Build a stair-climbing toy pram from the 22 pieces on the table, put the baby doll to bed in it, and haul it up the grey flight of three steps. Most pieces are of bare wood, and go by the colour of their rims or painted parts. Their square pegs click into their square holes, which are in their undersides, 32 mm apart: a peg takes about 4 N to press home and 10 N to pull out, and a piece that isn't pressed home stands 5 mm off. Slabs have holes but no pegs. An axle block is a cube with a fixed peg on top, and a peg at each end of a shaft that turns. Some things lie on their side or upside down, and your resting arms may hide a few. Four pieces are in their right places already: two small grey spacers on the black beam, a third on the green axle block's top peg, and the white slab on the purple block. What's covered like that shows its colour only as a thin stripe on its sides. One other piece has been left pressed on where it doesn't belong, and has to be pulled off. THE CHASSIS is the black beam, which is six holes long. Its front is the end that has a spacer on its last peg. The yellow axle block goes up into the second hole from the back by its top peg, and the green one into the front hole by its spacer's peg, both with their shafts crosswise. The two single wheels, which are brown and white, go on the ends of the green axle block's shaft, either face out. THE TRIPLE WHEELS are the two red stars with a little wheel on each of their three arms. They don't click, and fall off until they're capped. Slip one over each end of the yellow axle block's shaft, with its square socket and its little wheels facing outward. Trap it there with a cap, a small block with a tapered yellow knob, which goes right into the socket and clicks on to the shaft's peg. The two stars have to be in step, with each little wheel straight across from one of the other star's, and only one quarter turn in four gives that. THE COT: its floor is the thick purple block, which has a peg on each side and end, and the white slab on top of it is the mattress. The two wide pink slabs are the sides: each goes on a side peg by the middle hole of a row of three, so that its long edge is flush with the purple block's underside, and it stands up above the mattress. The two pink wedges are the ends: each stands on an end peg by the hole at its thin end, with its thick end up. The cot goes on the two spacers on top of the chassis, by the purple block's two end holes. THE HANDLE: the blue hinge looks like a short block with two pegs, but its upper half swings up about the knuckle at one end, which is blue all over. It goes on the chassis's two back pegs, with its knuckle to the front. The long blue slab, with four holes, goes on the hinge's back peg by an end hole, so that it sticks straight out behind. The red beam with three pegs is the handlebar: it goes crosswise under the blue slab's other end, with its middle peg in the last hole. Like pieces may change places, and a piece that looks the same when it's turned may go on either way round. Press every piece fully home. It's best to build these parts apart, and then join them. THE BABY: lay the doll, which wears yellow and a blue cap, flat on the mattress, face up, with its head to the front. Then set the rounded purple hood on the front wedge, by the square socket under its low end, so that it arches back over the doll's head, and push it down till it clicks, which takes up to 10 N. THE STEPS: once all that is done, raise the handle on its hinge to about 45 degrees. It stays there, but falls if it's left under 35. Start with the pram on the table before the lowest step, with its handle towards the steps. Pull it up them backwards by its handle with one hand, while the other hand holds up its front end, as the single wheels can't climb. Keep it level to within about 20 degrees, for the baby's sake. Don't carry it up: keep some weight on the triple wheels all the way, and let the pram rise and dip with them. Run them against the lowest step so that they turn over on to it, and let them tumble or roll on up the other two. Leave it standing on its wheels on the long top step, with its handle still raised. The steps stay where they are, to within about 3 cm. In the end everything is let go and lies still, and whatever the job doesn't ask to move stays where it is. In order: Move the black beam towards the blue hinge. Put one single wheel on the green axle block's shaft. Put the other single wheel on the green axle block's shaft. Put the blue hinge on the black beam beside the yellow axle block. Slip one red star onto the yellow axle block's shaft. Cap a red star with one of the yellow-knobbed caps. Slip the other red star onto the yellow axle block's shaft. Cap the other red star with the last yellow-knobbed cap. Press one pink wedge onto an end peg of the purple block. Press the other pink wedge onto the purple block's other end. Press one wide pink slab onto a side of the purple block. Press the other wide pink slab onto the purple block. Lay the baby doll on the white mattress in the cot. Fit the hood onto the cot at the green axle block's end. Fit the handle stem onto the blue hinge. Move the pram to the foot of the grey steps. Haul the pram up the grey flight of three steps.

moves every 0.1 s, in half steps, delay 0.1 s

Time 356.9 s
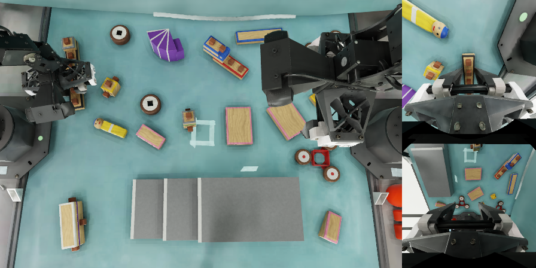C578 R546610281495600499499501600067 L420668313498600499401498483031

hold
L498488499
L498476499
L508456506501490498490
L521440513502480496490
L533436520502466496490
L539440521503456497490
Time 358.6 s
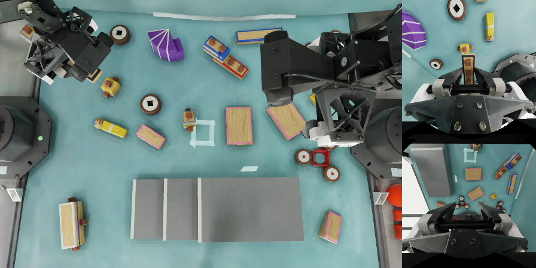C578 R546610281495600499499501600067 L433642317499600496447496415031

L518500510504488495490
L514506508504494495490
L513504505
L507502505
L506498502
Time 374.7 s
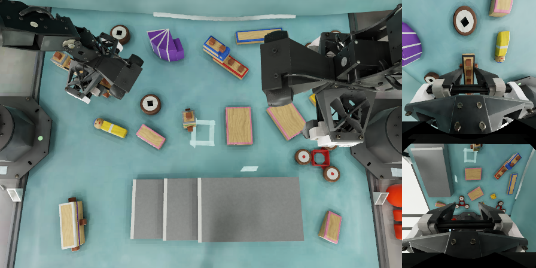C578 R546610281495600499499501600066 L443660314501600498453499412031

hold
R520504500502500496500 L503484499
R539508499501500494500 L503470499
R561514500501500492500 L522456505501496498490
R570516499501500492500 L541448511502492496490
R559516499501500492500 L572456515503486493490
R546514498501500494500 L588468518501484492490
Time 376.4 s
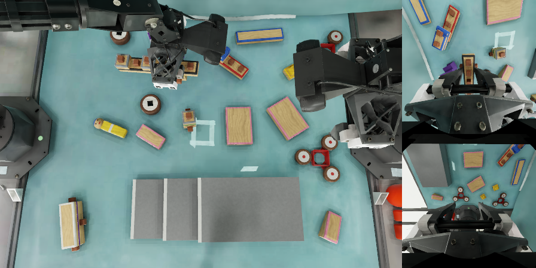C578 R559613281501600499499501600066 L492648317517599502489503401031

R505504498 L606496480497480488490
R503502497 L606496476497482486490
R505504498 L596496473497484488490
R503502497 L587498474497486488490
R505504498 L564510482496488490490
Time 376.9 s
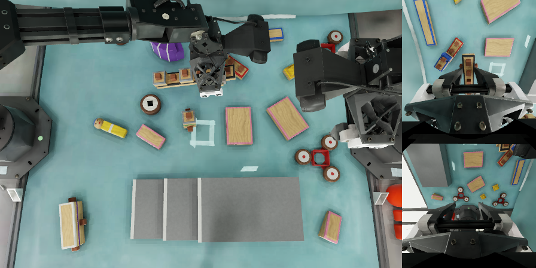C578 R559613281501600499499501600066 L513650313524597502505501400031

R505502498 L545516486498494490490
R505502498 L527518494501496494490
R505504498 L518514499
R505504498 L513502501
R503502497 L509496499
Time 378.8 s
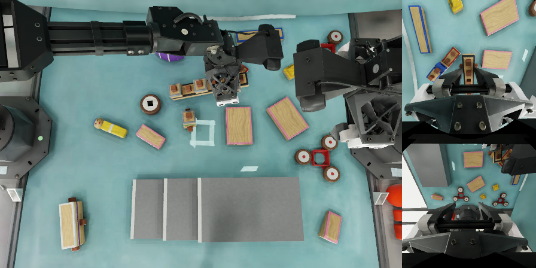C578 R559613281501600499499501600066 L519656311527596501509499400031

R503502497 L505510498
R503504497 L505508498
R505504498 L504506500
R505504498 L503506497
R503504497 L503506499
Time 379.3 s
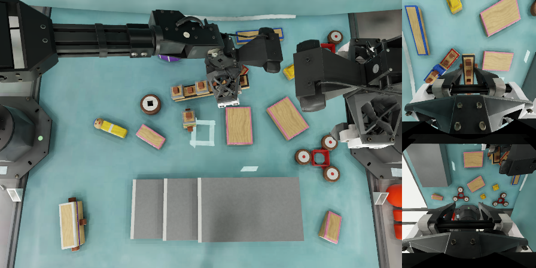C578 R559613281501600499499501600066 L520658311527596501508499400031

R503502497 L502504496
R503504497
R504504500 L500500500
R505504498 L500498500
R503502497 L498500499500500500517
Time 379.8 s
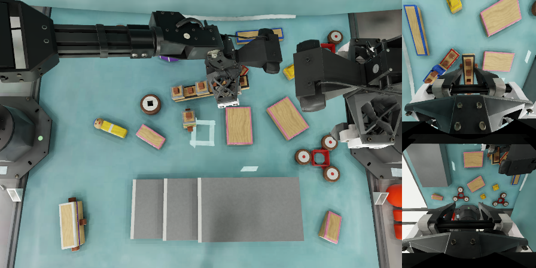C578 R559613281501600499499501600066 L520659311528596501508499400031

R504504500 L498500499500500500517
R504504500 L498498499500500500514
R503502497
R505502498
R503502499
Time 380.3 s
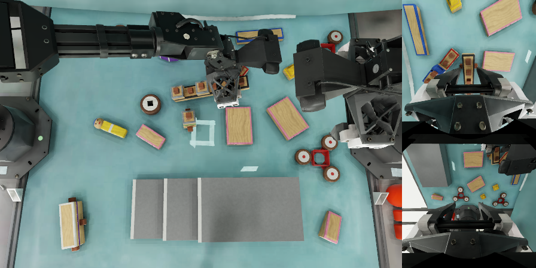C578 R559613281501600499499501600066 L519659311527596501508499400047

R503504497 L500496500
R505504498
R503504497
R504504500 L503494499
R505504498 L503496499
R503502497 L502496501
R503502497 L502496501
R503504497 L502496501
R503504497 L503496499
R503502497 L502496501
R503502499 L502496501
R503502497 L502496501
R503504497 L502496501
R503504497 L502496501
R505502498
R504504500
R503502499
R505504498
R503502499
R503502497
R503502497
R503502497
R503502497
R504480502500496496500 L494476499
R505458504500490496500 L489450500
R506418511499484493500 L460420492499500502500
R507392514499480493500 L437404484499498506500
R503380528498482488500 L405398477497496512500
R492378538498484488500 L386404471496494514500
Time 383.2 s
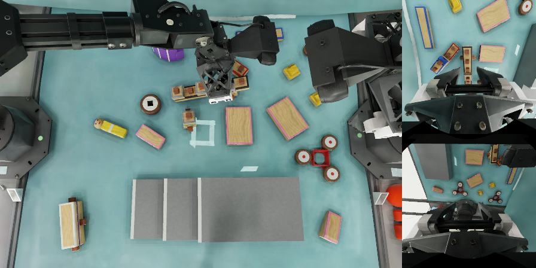C578 R561599283507600499489501599066 L512645309526597501508498400047

R453436560499500487480 L372412469496494516500
R415494577500514489480 L365420471497494516500
R401542590500522489488 L359432468497492518500
R403558596501524492500 L357440468497492518500
R412570600502524494500 L354454466498492521500
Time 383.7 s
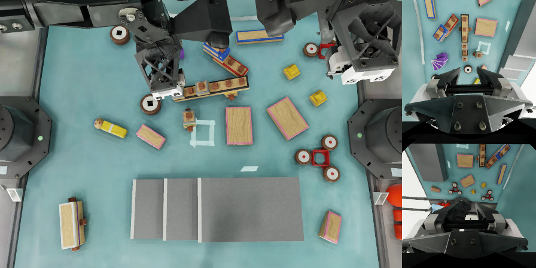C578 R547593298516599498495503600047 L485624303517598499514497401047

R419574603502524494500 L354462466498494521500
R432580604502522494500 L362474467498494519500
R442584606502522494500 L371486471498494519500
R448586606502520496500 L390496477497494518500
R455588607502520496500 L406504482497496516500
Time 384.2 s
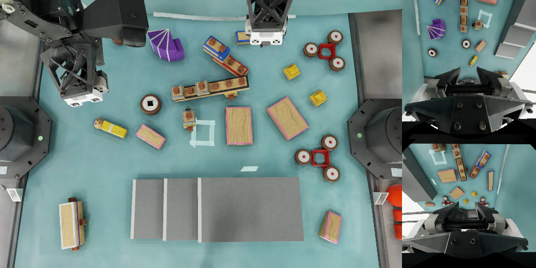C578 R531613321522597495512502599047 L455612296509600499519497402047

R445594583502512496500 L432510486498496514500
R429596559503504497500 L448514489498496514500
R407584499502488501500 L472518495499498513500
R393572455502476501500 L487520499500498511500
R388556415501470503500 L497520501500498511500
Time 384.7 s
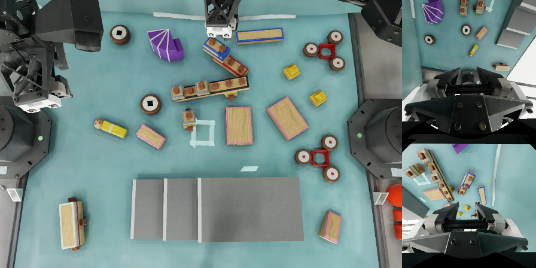C578 R515638334527596494516502599047 L443610293506600499521498402047

R392550397501468503500 L497520501498500510500
R410542399501470503500 L498520499498500510500
R426536408501474503500 L498520499498500510500
R448530428502480505500 L500520500498500510500
R464528446502486505500 L500520500498500510500
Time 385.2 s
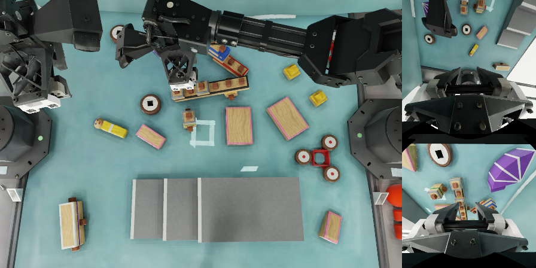C578 R497653314529596499495502600047 L443610293505600499522498402047

R482520471502492505500 L500520500498500510500
R496516490 L499520502498500510500
R502504496 L500520500499500508500
R502492496 L500520500498500510500
R500484496 L500520500498500510500
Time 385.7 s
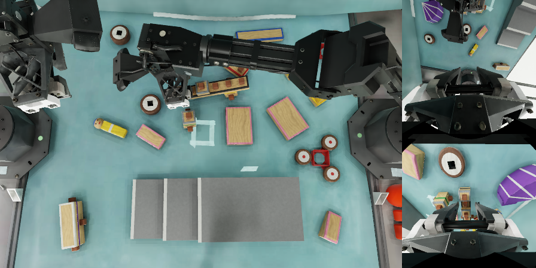C578 R495660311528596501492502600047 L442610293505600499522498402047

R500480496 L499520502498500510500
R500480496 L500520500498500510500
R500480496 L502520501499500508500
R499478497 L500520500498500510500
R499478497 L501520503499500508500
R499478497 L501520503499500508500
R500480496 L500520500498500510500
R499480497 L500520500498500510500
R499480497 L500520500498500510500
R497480497 L500520500498500510500
R499480497 L500520500498500510500
R497480497 L502520501499500508500
R505484493501492507500 L500520500498500510500
R514490488502486510500 L500520500498500510500
R509492489502488512500 L500520500498500510500
R502492490501492509500 L499520502498500510500
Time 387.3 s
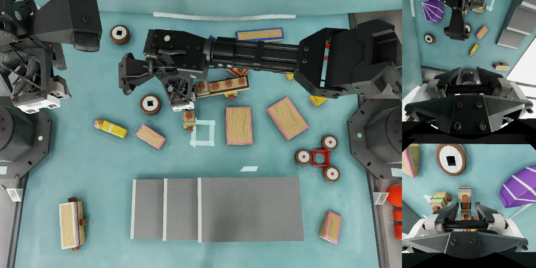C578 R498662311527596502489501599047 L442610293505600499522498402047

R506506496500498504500 L501520503499500508500
R509520504500504500500 L502520501499500508500
R504508500502502501500 L500520500498500510500
R501496498501500503500 L500520500498500510500
R501494498 L500520500498500510500
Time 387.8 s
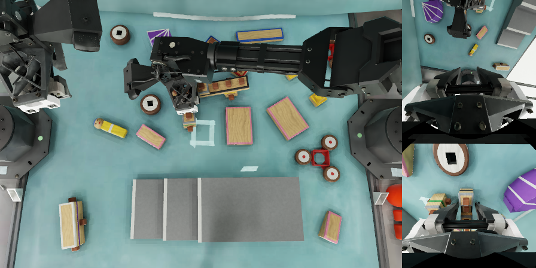C578 R499667310526597502488501599047 L442610293505600499522497402047

R501490498 L500520500498500510500
R499488497 L502520501499500508500
R499488497 L502520501499500508500
R500486500 L501520503498500510500
R501488498 L499520502498500510500
R498488499 L500520500498500510500
R498488499 L502520501499500508500
R499488497 L502520501499500508500
R498486499 L500520500498500510500
R498488499 L499520502498500510500
R500488500 L499520502498500510500
R498488499 L500520500498500510500
R501488498500498500460 L500520500499500508500
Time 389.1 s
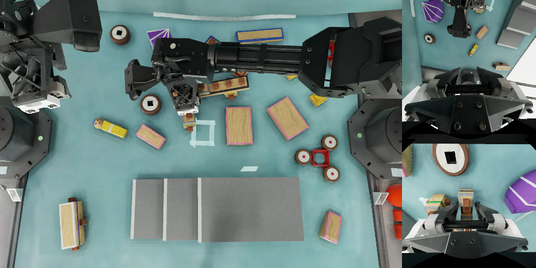C578 R499667310526597502488501599047 L442610293505600499522497402047

R499486497499498502460 L500520500499500508500
R498488499499500502467 L499520502498500510500
R497486501501500503471 L502520501498500510500
R498486499499500502471 L502520501498500510500
R498488499499498502471 L502520501498500510500
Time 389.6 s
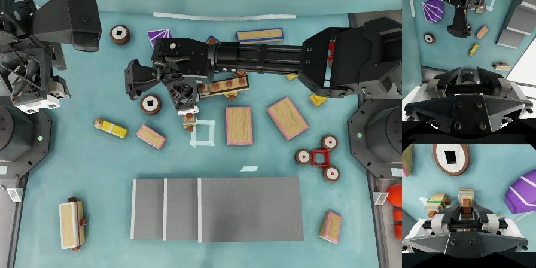C578 R499667310526596502488501599029 L442610293505600499522497402047

R498488499 L502520501498500510500
R498488499 L502520501498500510500
R498486499 L502520501498500510500
R497486501 L502520501498500510500
R497486501 L502520501498500510500
R498488499 L503520499498500510500
R499488497 L502520501499500508500
R498488499 L501520503498500510500
R497486501 L501520503498500510500
R498486499 L502520501498500510500
R497486501 L502520501498500510500
R498488499 L502520501498500510500
R498488499 L502520501499500508500
R497486501 L502520501498500510500
R498488499 L502520501498500510500
R498486499 L501522503498500510500
R498470499 L502520501498500510500
R498456499 L502520501498500510500
R497430486501498509490 L502520501498500510500
R494406473500498515490 L502520501498500510500
R501390451500496526490 L502520501498500510500
R510396430498494530490 L502520501498500510500
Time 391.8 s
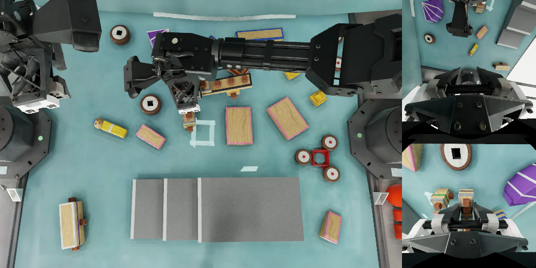C578 R500660308524597502487502599029 L442610293505600499522497402047

R514408426497494532490 L502520501498500510500
R520418428496494529490 L502520501499500508500
R521442446497498523490 L502520501499500508500
R517462460498498519490 L502520501498500510500
R512488477499500513490 L500520500498500510500
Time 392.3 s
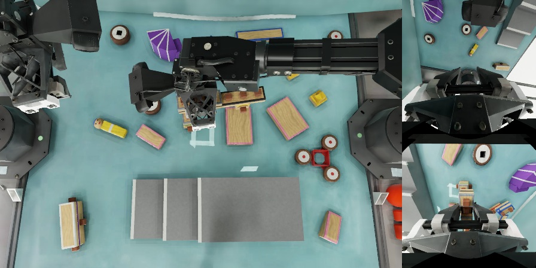C578 R504647295507600500484501599029 L442610293505600499522497402047

R504498486499500508490 L501520503500500511500
R501496492 L502520501498500510500
R499488493 L501520503498500510500
R501488494 L502520501498500510500
R501486494 L502520501498500510500
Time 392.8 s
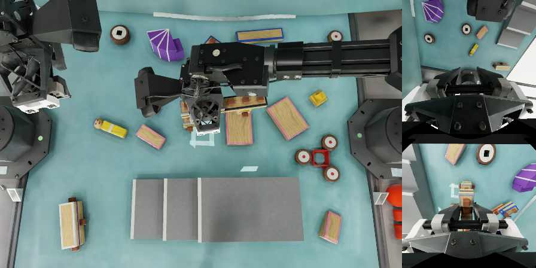C578 R504649293505600500484501599029 L442610293505600499522497402047

R501486494 L502520501498500510500
R501484494 L502520501498500510500
R501486494 L502520501498500510500
R501486494 L502520501498500510500
R500482496 L502520501498500510500
R501482494 L502520501498500510500
R498484495 L502520501499500508500
R500484496 L502520501498500510500
R498486495 L502520501498500510500
R499486497 L502520501498500510500
R501506494 L502520501498500510500
R502526490 L502520501498500510500
R501524492500500504490 L502520501499500508500
R499516491500498504490 L502520501498500510500
R499508493 L502520501498500510500
R499508493500500504490 L502520501499500508500
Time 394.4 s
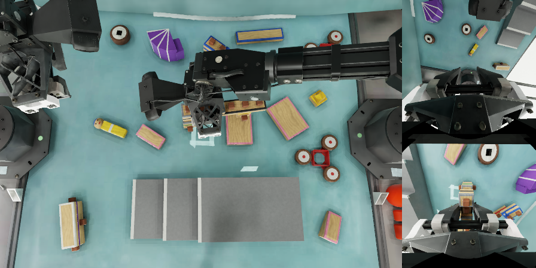C578 R505653293503600500484500599029 L442610293505600499522497402047

R500504496 L502520501499500508500
R500500496 L501520503498500510500
R499494497 L502520501498500510500
R500492500 L502520501498500510500
R500492500 L500520500498500510500
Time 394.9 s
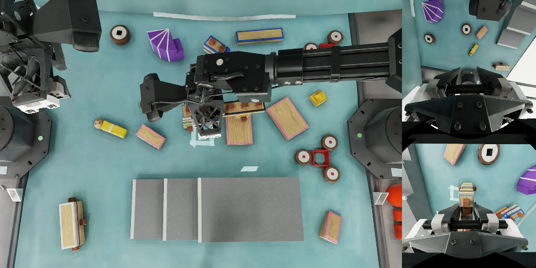C578 R505654293501600500484500599029 L442610293505600499522498402047

R498494499 L502520501498500510500
R500492500 L502520501498500510500
R499494497 L502520501498500510500
R500492500 L502520501498500510500
R498492499 L501520503500500511500
R500494500 L501520503500500511500
R498494499 L502520501498500510500
R498494499 L502520501498500510500
R500494500 L502520501498500510500
R500494500 L502520501498500510500
R498494499 L502520501499500508500
R500494500 L502520501498500510500
R499498497 L502520501498500510500
R497500497 L502518501499500508500
R499504497 L502520501498500510500
R500504496 L502520501498500510500
R500504496 L502520501498500510500
R500506496 L502520501498500510500
R499508497 L502520501498500510500
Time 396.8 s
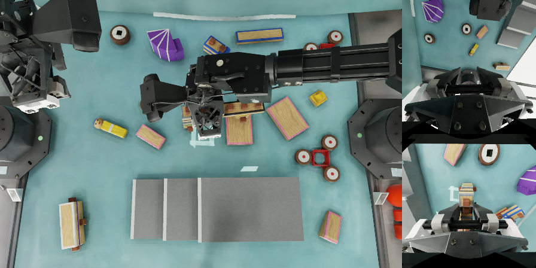C578 R504655293501600500484500599029 L442610293505600499522498402047

R502508496 L502520501499500508500
R502512496 L502520501498500510500
R502510496 L502520501498500510500
R501512498 L501520503498500510500
R502514496 L502520501498500510500
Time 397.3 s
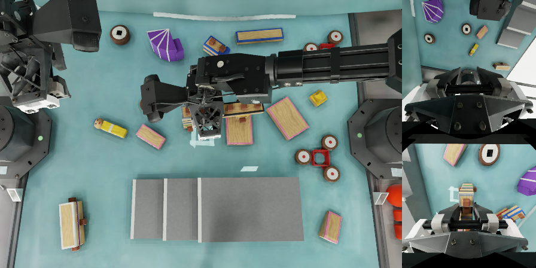C578 R504656293500600500484500599029 L442610293505600499522498402047

R502514496 L502520501498500510500
R503514497 L502520501498500510500
R503512497 L502520501499500508500
R505512498 L502520501499500508500
R503508499 L502520501498500510500
